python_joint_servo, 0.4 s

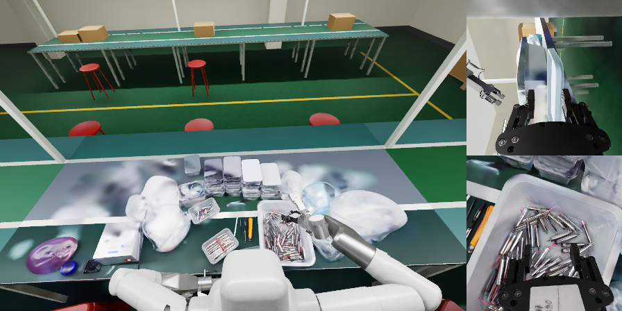R joints 112 85 -117 -130 112 38 -32, 420 -233 190, 62 23 -75, 35 -94 0, 50. L joints -52 58 127 -101 62 -4 51, 164 38 24, 6 -100 -5, -1 5 -100, 35. Camera -68 36 1161, 69 1 -72, -2 -100 -3
right.servo_j([1.958, 1.475, -2.038, -2.268, 1.957, 0.671, -0.562])
right.gripper.move(0.050)
left.servo_j([-0.909, 1.020, 2.216, -1.768, 1.083, -0.070, 0.886])
left.gripper.move(0.035)

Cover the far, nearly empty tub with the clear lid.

left.servo_j([-0.886, 0.986, 2.212, -1.731, 1.076, -0.056, 0.897])
left.gripper.move(0.036)
